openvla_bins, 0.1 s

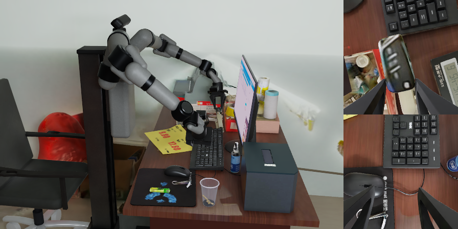R 114 123 1621, 7 55 83, 99 6 -12, 53. L 256 -40 2166, 3 100 -9, -95 5 32, 35. Camera 823, 0 -94 -34

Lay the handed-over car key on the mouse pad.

127 122 145 144 129 125 154 115 130 113 118 130 131 1
